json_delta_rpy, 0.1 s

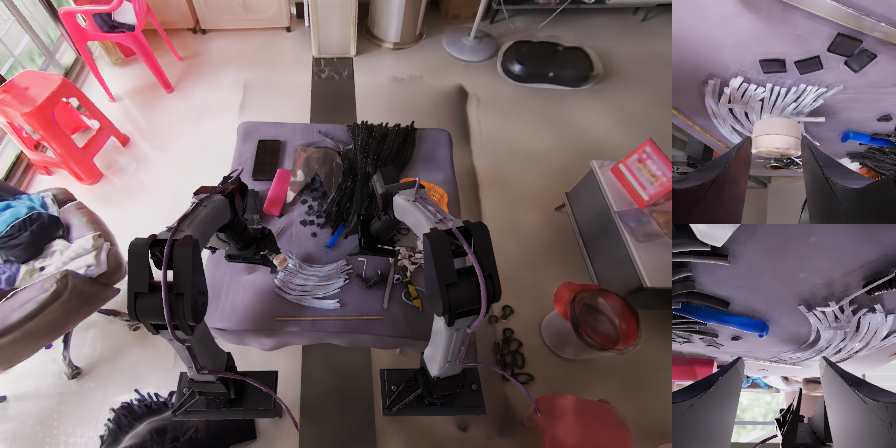R 339 -62 63, 1 34 -94, -100 1 -1, 57. L 297 142 64, -8 -24 -97, 98 -18 -4, 36. Camera -86 -23 886, 51 1 -86, -1 -100 -1

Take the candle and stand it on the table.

{"right": {"grip": 0.64}, "left": {"position": {"x": 1.7, "y": -9.1, "z": -0.8}, "rotation": {"roll": 0.1, "pitch": 0.3, "yaw": 0.7}, "grip": 0.28}}
